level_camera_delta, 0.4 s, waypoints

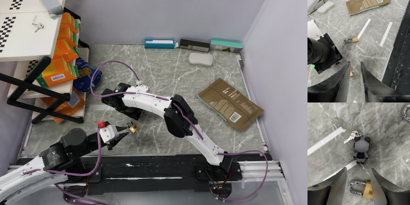R -48 898 479, 35 83 43, 85 -8 -52, 43. L -77 740 317, 87 9 48, 46 18 -87, 18. Camera 943, 4 86 52, 100 -4 0

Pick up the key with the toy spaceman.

R505484508515513499501 L500499499501500500499
